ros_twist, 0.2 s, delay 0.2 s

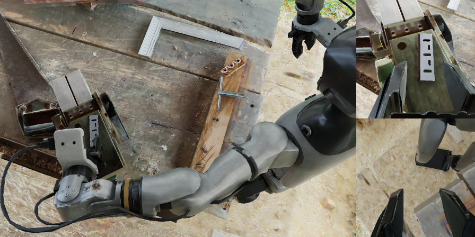R 206 -139 136, -33 -10 -94, -21 98 -3, 39. L 194 452 202, 77 -25 -59, -30 -95 1, 38. Camera -51 355 828, 31 -15 -94, -44 -90 0

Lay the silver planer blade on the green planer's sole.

right_twist: {linear: {x: 0.000, y: 0.000, z: 0.000}, angular: {x: 0.00, y: 0.00, z: 0.00}}
right_gripper: {position: 0.040}
left_twist: {linear: {x: 0.000, y: 0.000, z: 0.000}, angular: {x: 0.00, y: 0.00, z: 0.00}}
left_gripper: {position: 0.038}
